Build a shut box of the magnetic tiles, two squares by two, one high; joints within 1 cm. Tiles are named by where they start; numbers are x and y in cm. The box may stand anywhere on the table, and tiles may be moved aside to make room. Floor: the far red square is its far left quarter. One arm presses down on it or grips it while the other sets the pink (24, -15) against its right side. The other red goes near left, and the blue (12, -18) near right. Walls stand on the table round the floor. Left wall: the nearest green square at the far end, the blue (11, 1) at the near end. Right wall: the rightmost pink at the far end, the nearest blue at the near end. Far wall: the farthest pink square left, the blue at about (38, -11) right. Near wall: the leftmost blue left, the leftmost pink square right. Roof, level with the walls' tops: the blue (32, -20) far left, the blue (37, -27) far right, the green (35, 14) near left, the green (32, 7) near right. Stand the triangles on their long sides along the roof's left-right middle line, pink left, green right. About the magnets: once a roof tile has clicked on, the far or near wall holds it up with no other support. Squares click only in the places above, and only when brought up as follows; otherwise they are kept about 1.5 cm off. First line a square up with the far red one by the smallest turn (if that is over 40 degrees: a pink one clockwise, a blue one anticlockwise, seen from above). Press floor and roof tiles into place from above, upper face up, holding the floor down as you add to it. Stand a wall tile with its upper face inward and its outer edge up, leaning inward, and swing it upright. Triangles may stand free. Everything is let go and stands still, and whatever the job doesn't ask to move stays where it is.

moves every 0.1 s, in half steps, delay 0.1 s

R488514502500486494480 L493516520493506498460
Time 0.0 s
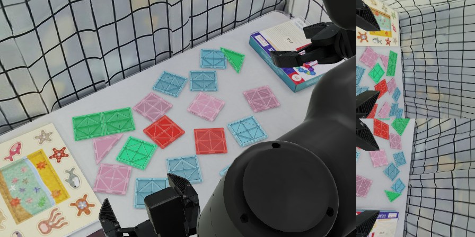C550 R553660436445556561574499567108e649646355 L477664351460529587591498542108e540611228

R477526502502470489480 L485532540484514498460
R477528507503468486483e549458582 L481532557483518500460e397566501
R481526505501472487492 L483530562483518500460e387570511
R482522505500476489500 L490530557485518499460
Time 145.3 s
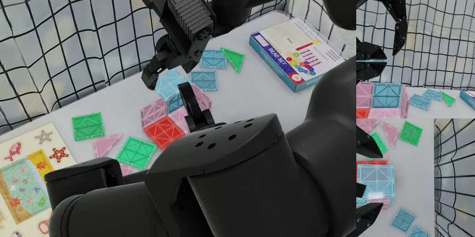C550 R492679428481594529583500555088e585601425 L500681425474509596521598496006e465636318

R523432508512496508500e542458520 L505506492494494462494
R544450524514494509460 L503506492495492464494
R556470534514494509460 L503504492495492465494
R549488526508498505460 L504502494497496475494
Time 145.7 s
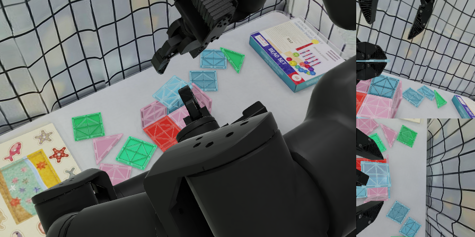C550 R497668431475590536581500558072e593595429 L501683423473520594546589494006e464637313

R548494524509498507460 L502502495498496477494
R555500530512494510460 L504506494496496472494
R550506524508496505461 L505504496497496475494e503510475
R554520507508496503475 L502502495497496475494e504510473
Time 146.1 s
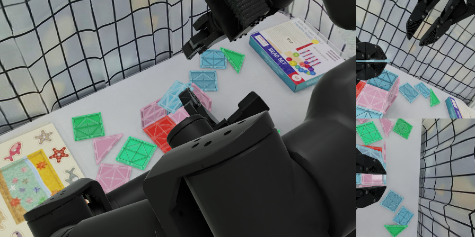C550 R507667437468585542580500560017e608595430 L501684422475528593562579493006e463637308

R559526499512494508491 L505506492495494470494
R555530494506498504500 L502502495496496478494
R543538473506498504500 L505502496498496477494
R534540461512496508500 L506504493495494470494
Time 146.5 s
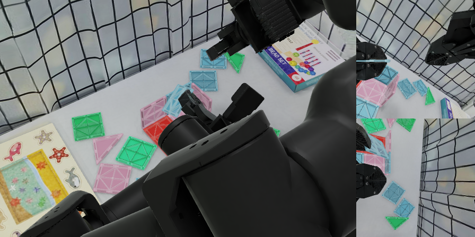C550 R516670438464581546579499562000e618596429 L502685421477534591573568493006e463639304

R537546456505496502500 L502504493495496476494
R531546454505498502500 L500500496498496477494
R524542452509502507500 L504506494496496472494
R525546448 L505504496497496475494
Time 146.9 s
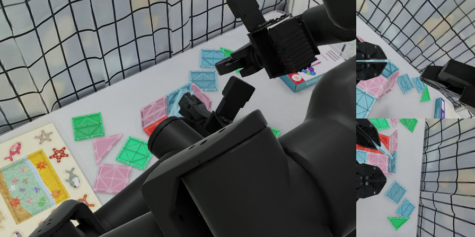C550 R521675433458574553577499563000e623602427 L503686420481540590584553493006e463639301

R522546446503504501500 L502502495498496477494
R521542449508510505500 L506506493496494472494
R522548445503508501500 L502504495496496478494
R522548446503508501500 L503504497495496476494
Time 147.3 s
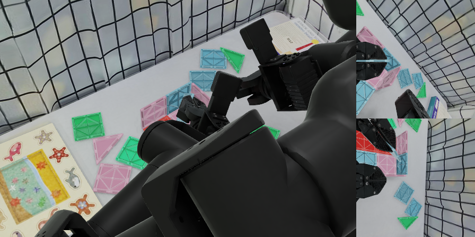C550 R526683422458569559581498559000e622613423 L504687419487547587594534495006e463639297

R521544449508512503500 L502506495495494470494
R521546449503508501500 L500504496498496477494
R517546449503508501500e511578444 L500506494496496478494
R517546449508512503500e549614393 L504508494495494470494e509508479
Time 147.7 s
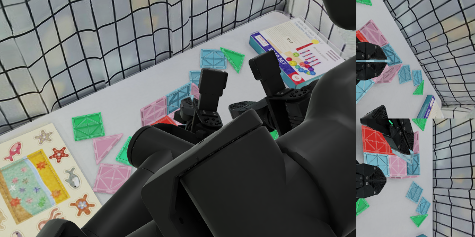C550 R529690414460564565584498554000e620624417 L504688418494551586599517497006e463639294

R519548450503512501500 L499504498498494477494e508508482
R517554449500514500500 L499508496495494476494
R499550447506514504500 L504510494495496470494
R500546449503512501500 L499506496496496478494
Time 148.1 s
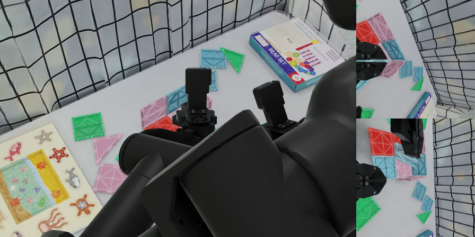C550 R529697405463558572588498547000e625642399 L505690417501554584600497500006e464640291

R483540457503512501500e483552412 L499508496496496478494
R462536463508514503500 L503506497496496472494
R469532465503510503500 L499508496496494478494
R463530476503510503500 L499508496496494478494
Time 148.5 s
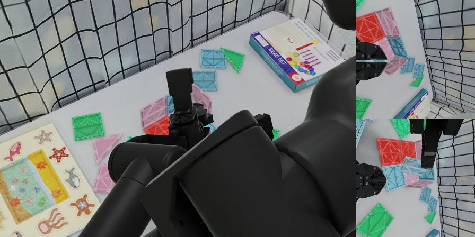C550 R524704397467554577591498540000e620652381 L505691416509556582598480503006e464640288

R448528488508512503500e448530409 L505508496495496470494
R456522487505510502500e465526409 L499508496496496478494
R477532500503512501500 L497508497495494476494
R470534522507512502500 L505510496493494466494
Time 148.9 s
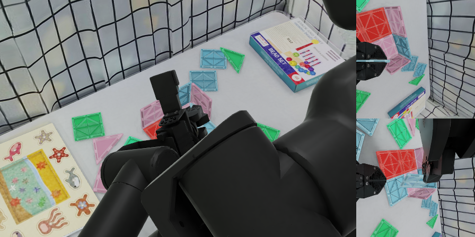C550 R516707394469550581593500536000e613657368 L506693415515556581593465507006e464640287

R474528532505510502500 L499512496495494464494
R482518537503506501500e480502471 L499512496495492464494e513510489
R493512533e497502475 L499514496493492464494e515512490
R503516518 L503514497492494462494
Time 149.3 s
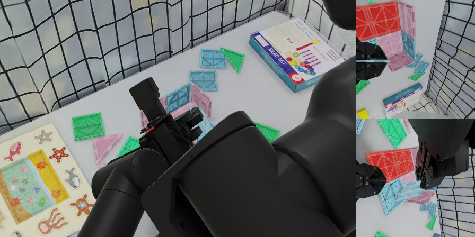C550 R510712401472546585595501531000e606658363 L506695415527554580579440513006e465641284

R505512509 L499512498492494462494
R506510504 L500512500493492464494
R507510502 L502512499495492464494
R507510502 L504514499494494462494
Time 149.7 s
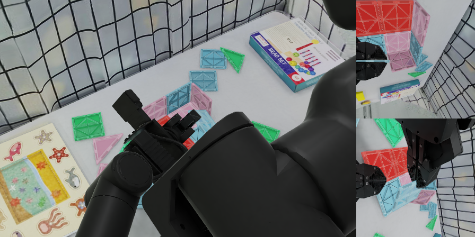C550 R510712402473546585595501530000e605658361 L507697414538549579559422520006e467642284

R507510502e503502486 L501514497492494462494
R507510502e504502483 L500512500493494464494
R510510498 L501514502496496478494
R509510496 L499518503499498492494
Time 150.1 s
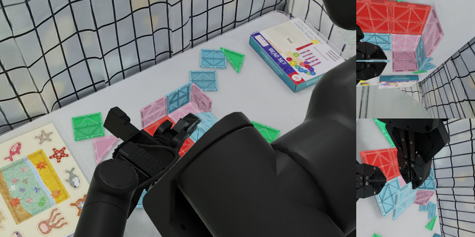C550 R509712403473546585595501530000e606658360 L507699414546542578538411526006e468643285

R507510497 L503512503
R507510497 L504514500
R507510497 L506514500
R507510497 L506514500
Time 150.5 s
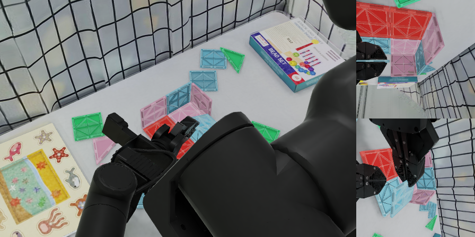C550 R509712403473546585595501530000e606658360 L506702414546541579535410527006e469644286

R507510497 L506510500
R507510497 L506504500
R507510497 L506500500
R507510497 L507498502
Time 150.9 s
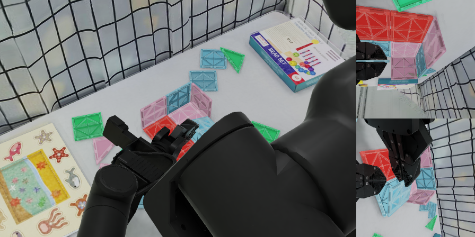C550 R509712403473546585595501530000e606658360 L506704414546541579535410527006e470644287

R507510497 L507498502
R507510497 L504500500
R507510497
R507510497
R507510497
R507510497
R507510497 L501512504
R507510497 L500522506
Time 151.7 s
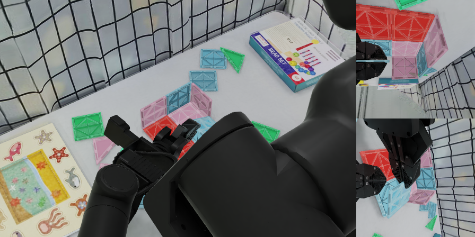C550 R509712403473546585595501530000e606658360 L507704414546541579535410526006e470645287

R507510497 L500520504
R507510497 L505512507
R507510497 L509508512
R507510497 L511508511
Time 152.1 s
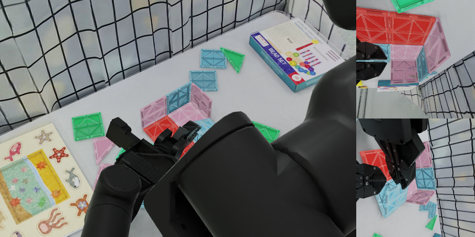C550 R509712403473546585595501530000e606658360 L508708416547541578535410526006e471646289

R507510497 L504506509
R507510497 L503506507
R507510497 L502506506
R507510497 L504506505
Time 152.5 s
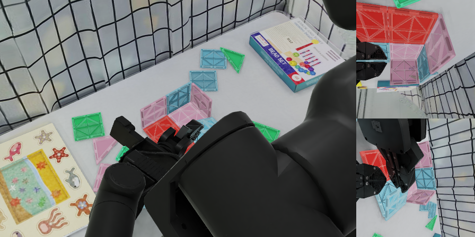C550 R509712403473546585595501530000e606658360 L510709417547541578535410526006e472647291

R507510497 L503506503
R507510495 L501506504
R507510495 L499506503
R507510495 L499504503
